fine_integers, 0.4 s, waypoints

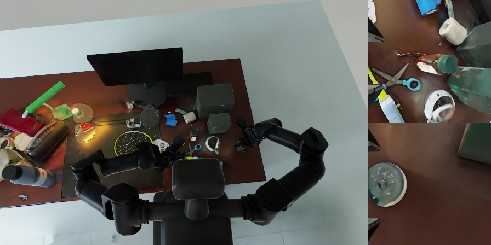R 335 -328 38, 0 1 -100, 36 -93 -1, 88. L 296 54 131, 43 -36 -83, -64 -77 0, 58. Camera 28 37 1344, 33 -1 -94, -4 -100 0
33513,-32804,3842,-30829,-5670,43,8781,29648,5406,13052,26534,-9637,8125,5815

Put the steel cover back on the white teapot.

33457,-32734,3861,-30832,-5659,49,8814,29498,6717,13141,26604,-9646,8098,5956
